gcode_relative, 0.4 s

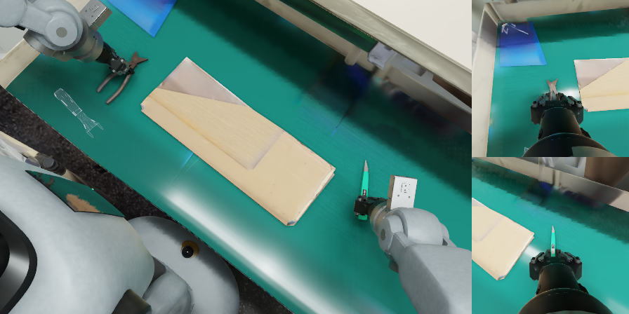R 459 -317 13, 37 21 -91, 49 -87 0, 17. L 381 343 13, 32 -3 -95, -10 -99 0, 28. Camera 116 -206 961, 24 19 -95, 61 -79 0

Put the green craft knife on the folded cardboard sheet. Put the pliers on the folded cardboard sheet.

T1 G91 G1 X0.5 Y0.5 Z16.5 A0.0 B0.0 C0.0 S0.0
T2 G91 G1 X0.3 Y-0.4 Z-0.1 A0.0 B-0.1 C0.0 S0.0
